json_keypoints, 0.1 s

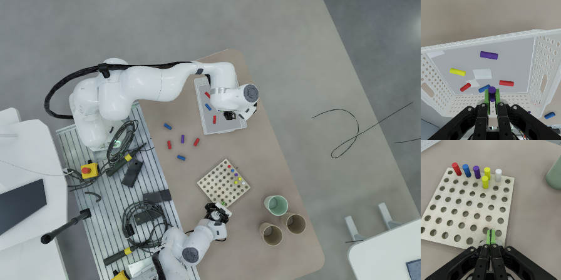R 420 -152 30, 55 34 -76, 53 -85 0, 0. L 585 277 88, -21 16 -97, -29 -95 -9, 12. Camera 406 -19 1437, 5 13 -99, 94 -35 0
{"right": {"points": [354.4, -192.5, 121.2, 415.2, -143.1, 29.8, 425.7, -160.1, 29.7]}, "left": {"points": [609.9, 258.6, 204.2, 580.1, 262.0, 86.9, 589.3, 292.6, 89.8]}}

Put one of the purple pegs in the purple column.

{"right": {"points": [353.5, -192.9, 119.1, 413.7, -143.8, 27.1, 424.3, -160.9, 27.1]}, "left": {"points": [582.9, 226.3, 217.1, 567.9, 237.6, 98.2, 573.7, 256.5, 100.9]}}
